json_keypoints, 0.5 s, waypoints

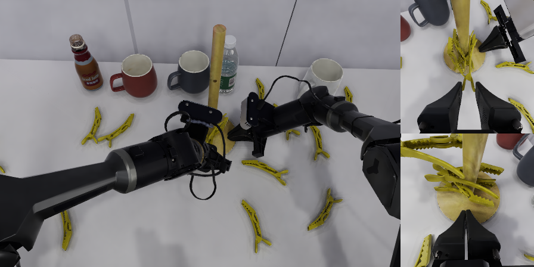R 416 -82 23, 7 72 -69, 100 -7 3, 0. L 326 -1 94, 48 -16 -86, -33 -95 0, 23. Camera 1 4 695, 53 0 -85, 2 -100 2
{"right": {"points": [407.4, -167.6, 106.2, 405.9, -80.9, 22.7, 425.8, -82.3, 23.3]}, "left": {"points": [268.2, 19.2, 197.5, 318.9, -20.8, 94.1, 332.9, 19.7, 94.2]}}

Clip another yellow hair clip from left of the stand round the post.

{"right": {"points": [405.2, -169.5, 92.6, 402.0, -84.9, 6.9, 421.9, -86.4, 7.0]}, "left": {"points": [313.9, 6.7, 194.2, 367.0, -23.0, 90.2, 373.5, -4.1, 90.1]}}
